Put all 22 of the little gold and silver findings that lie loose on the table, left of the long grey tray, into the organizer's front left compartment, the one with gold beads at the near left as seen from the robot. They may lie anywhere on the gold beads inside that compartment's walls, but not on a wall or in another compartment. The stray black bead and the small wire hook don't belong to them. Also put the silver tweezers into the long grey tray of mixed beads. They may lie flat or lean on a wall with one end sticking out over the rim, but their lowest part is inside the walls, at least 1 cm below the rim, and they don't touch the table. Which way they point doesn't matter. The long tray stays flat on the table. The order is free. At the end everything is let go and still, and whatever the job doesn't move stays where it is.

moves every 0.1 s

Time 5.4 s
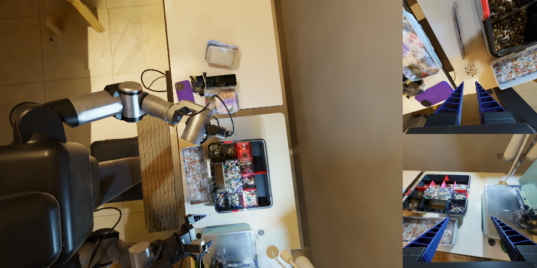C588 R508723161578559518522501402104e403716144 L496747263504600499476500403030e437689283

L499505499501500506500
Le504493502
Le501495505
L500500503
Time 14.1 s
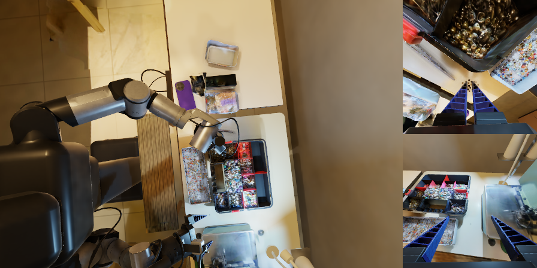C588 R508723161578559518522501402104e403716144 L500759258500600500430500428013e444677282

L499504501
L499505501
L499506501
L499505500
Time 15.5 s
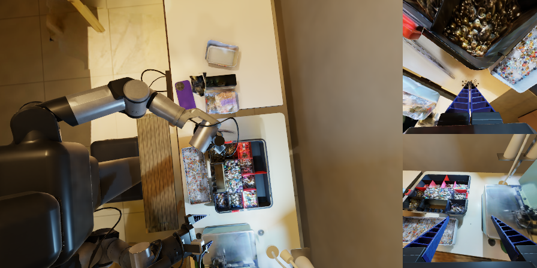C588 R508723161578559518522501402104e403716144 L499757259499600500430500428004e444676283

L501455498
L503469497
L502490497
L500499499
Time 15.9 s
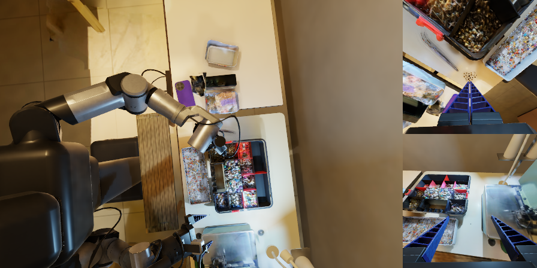C588 R508723161578559518522501402104e403716144 L500748258500600500430500428004e445673286

hold
L505490493498498497500
L510481487497497495500
L522478473494496492500
L530480462493494489500
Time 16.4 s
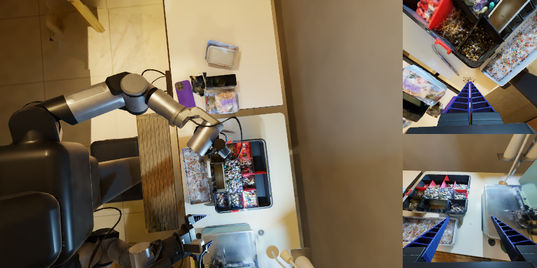C588 R508723161578559518522501402104e403716144 L506742251509599495435502424004e446672284

L533496458492493488500
L533511459492494489500
L521522474495495494500
L511525488497497497500
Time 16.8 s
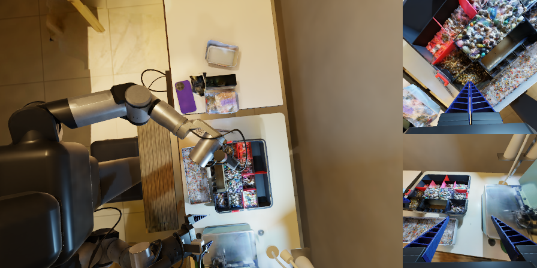C588 R508723161578559518522501402104e403716144 L517746237523596486441503420004e447674277

L504517498
L500506500
hold
hold
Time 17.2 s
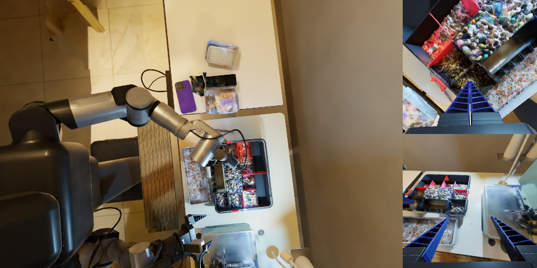C588 R508723161578559518522501402104e403716144 L518749237523596486442502419004e447675276

L500499500500500500516
L500499500500500500516
L498492502500500500510
L496485504
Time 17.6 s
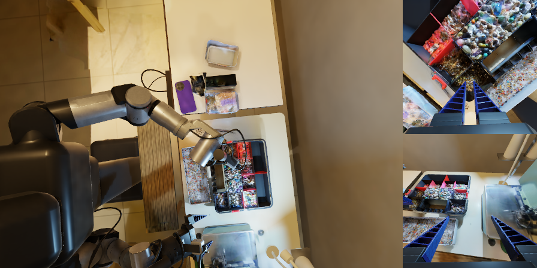C588 R508723161578559518522501402104e403716144 L517747238523596486441502419019e447675277

L489479514502498502500
L483476522503496505500
L478484533503495508500
L476493540504494509500
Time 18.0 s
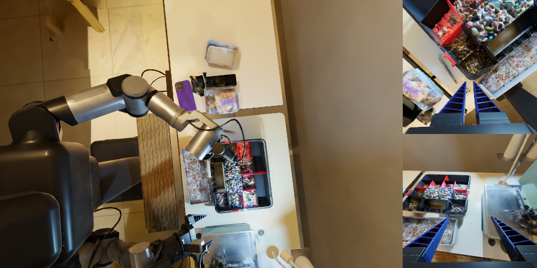C588 R508723161578559518522501402104e403716144 L509740248515599492446501416019e446672284

L476513541505493509500
L479527535504494509500
L483538525504494509500
L490540517504493508500
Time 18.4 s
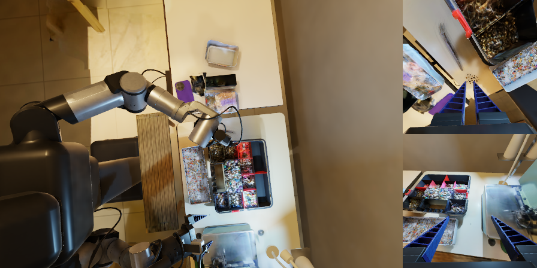C588 R508723161578559518522501402104e403716144 L502751261503600499454500411019e444674287

L494533506502496505500
L497524504
L499512502
L498504501
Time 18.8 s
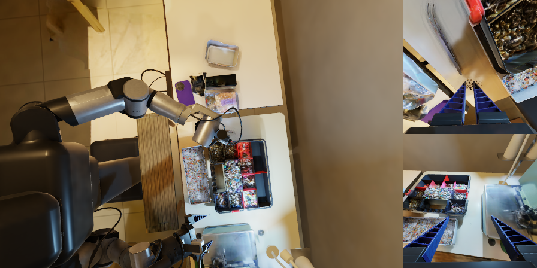C588 R508723161578559518522501402104e403716144 L501759262500600500456500410019e444677283

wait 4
L499503500
L499505500
L499506500
L499506500
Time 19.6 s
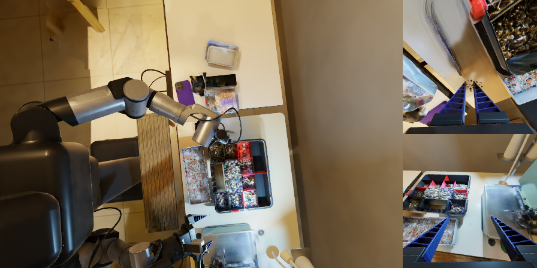C588 R508723161578559518522501402104e403716144 L501761262501600500456500410019e444678283

L500505500
L500504500
L500502500500499500488
L500501499500500500488
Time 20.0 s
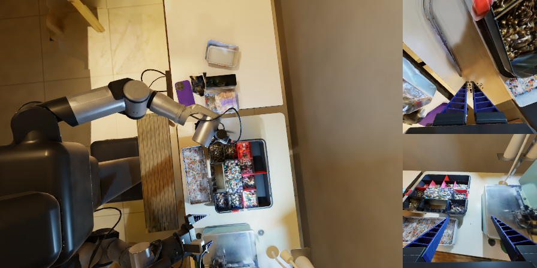C588 R508723161578559518522501402104e403716144 L501762262501600500457500410011e444678282

L500501499500500500493
hold
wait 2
L499493500
L499484500
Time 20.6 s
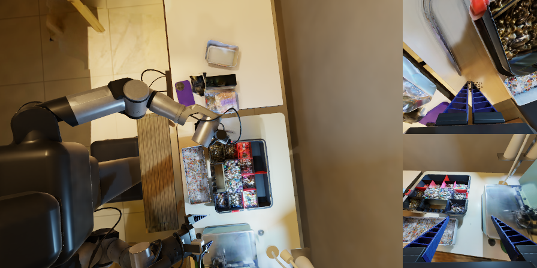C588 R508723161578559518522501402104e403716144 L501760262500600500457500410009e444677283

L501467500
L502455498
L503470498
L502490499
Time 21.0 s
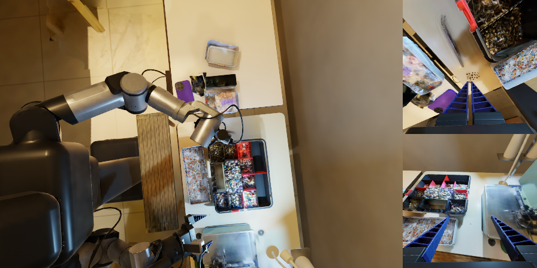C588 R508723161578559518522501402104e403716144 L501748262501600500456500410009e445673286

hold
hold
L503493494499502499500
L506486489498504497500
L514481475496506494500
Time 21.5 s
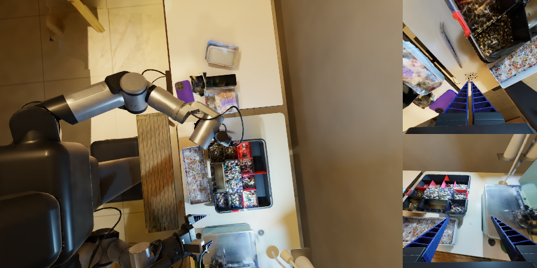C588 R508723161578559518522501402104e403716144 L503745259503600498453500411009e445672286

L518480465495508492500
L523486454495510490500
L525493450495511490500
L522508454495511491500
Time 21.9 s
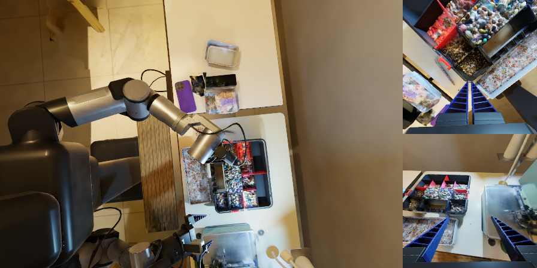C588 R508723161578559518522501402104e403716144 L512741240516598489441500419009e448672280

L520518463495509492500
L512523479497505496500
L506523490
L503514499
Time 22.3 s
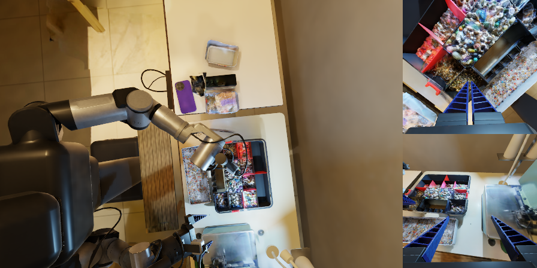C588 R508723161578559518522501402104e403716144 L517748232520597484436501423009e448674273

L500505500
hold
hold
hold
L501499500500500499509
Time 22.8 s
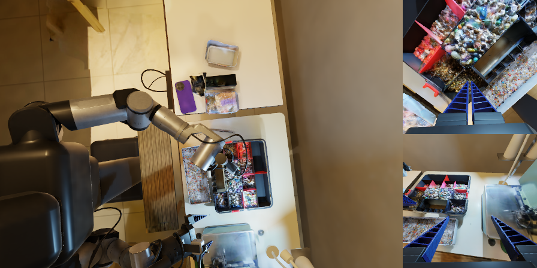C588 R508723161578559518522501402104e403716144 L517749232520597484436501423010e448675273

L501499500500500499509
L497493503500500500506
L495486505
L488479514502503502500
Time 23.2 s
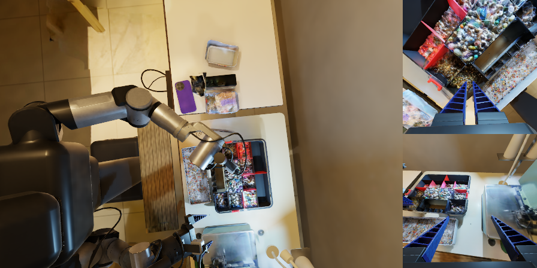C588 R508723161578559518522501402104e403716144 L515745234520597485436501423016e447674277

L481476522504507504500
L475484533506510505511
L470493539507511506511
L470512539507511507506
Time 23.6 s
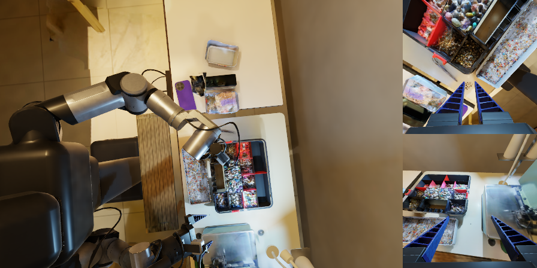C588 R508723161578559518522501402104e403716144 L504741248510599492426502433026e445672286

L473527535507511507500
L480538524507509507500
L488540516506508506500
L493532506503505504500
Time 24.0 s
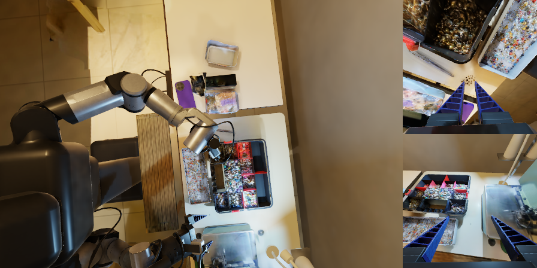C588 R508723161578559518522501402104e403716144 L498755257501600499417500444027e443676287

L496524504
L499512501
L499505501
hold
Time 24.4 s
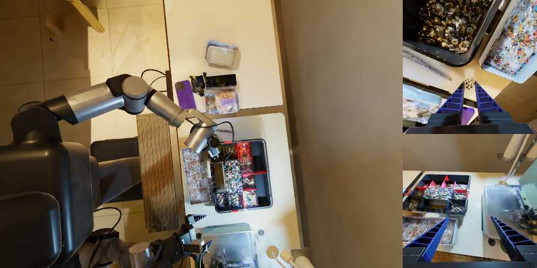C588 R508723161578559518522501402104e403716144 L497759258500600500417500444027e443678286

hold
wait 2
L501502499500499500500
L501504499500497500500
L501505500
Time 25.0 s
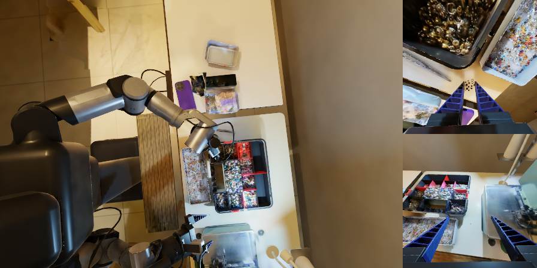C588 R508723161578559518522501402104e403716144 L497760258500600500418500442027e443678285

L500505500
L500505500
L499504501
L499502501500500500481
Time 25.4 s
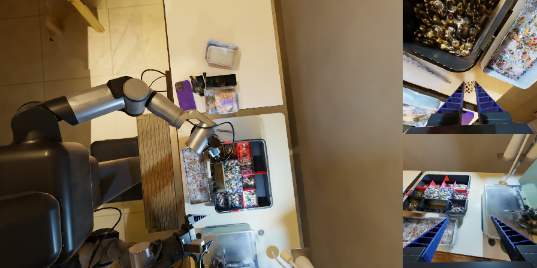C588 R508723161578559518522501402104e403716144 L497762258500600500418500442023e443678284

L500501501500500500481
L500501501500500500490
hold
hold
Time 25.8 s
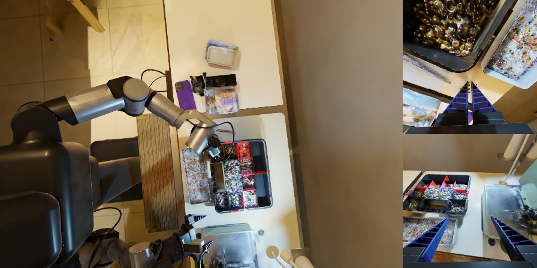C588 R508723161578559518522501402104e403716144 L497762258500600500418500442009e443678285

hold
L499492500
L499484500
L501467499
L502455499
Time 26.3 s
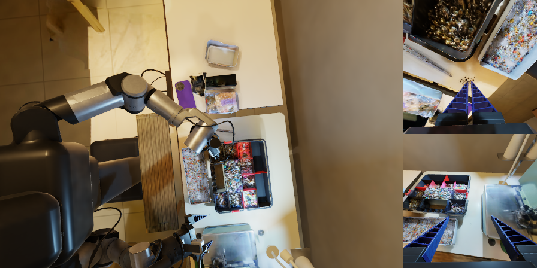C588 R508723161578559518522501402104e403716144 L497753258499600500419499442009e443676287

L504469498
L503489498
hold
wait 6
L505491493498497497500
